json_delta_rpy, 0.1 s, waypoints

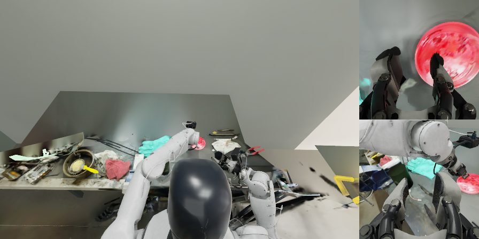R 393 -155 236, 59 81 -1, 78 -57 -26, 37. L 631 -51 26, 49 -10 -86, -19 -98 1, 40. Camera -56 41 1047, 66 -1 -75, 1 -100 2

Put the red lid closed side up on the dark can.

{"right": {"position": {"x": 0.0, "y": 0.1, "z": -0.2}, "rotation": {"roll": -0.1, "pitch": -0.1, "yaw": -0.4}, "grip": 0.30}, "left": {"position": {"x": -0.1, "y": 0.4, "z": -12.1}, "rotation": {"roll": 0.4, "pitch": -0.1, "yaw": 0.0}, "grip": 0.00}}
